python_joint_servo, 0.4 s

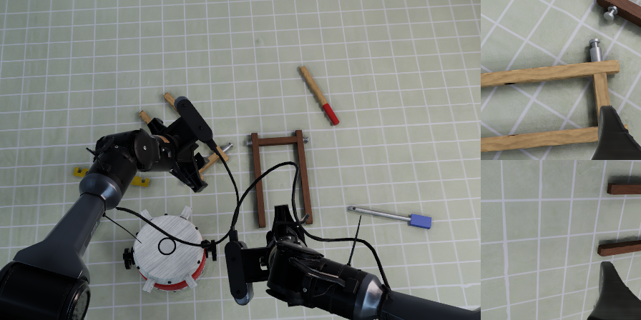R joints 64 90 -71 -23 67 -23, 214 -38 149, 36 -5 -93, 93 10 35, 20. L joints -18 105 -73 -27 38 59, 401 101 90, 31 -41 -86, -84 -54 -4, 28. Camera -5 42 1074, 37 -2 -93, -4 -100 0
right.servo_j([1.123, 1.568, -1.237, -0.400, 1.165, -0.400])
right.gripper.move(0.020)
left.servo_j([-0.307, 1.832, -1.272, -0.478, 0.668, 1.024])
left.gripper.move(0.028)

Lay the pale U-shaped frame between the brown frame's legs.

right.servo_j([1.122, 1.568, -1.236, -0.400, 1.160, -0.400])
right.gripper.move(0.019)
left.servo_j([-0.321, 1.938, -1.242, -0.538, 0.539, 0.996])
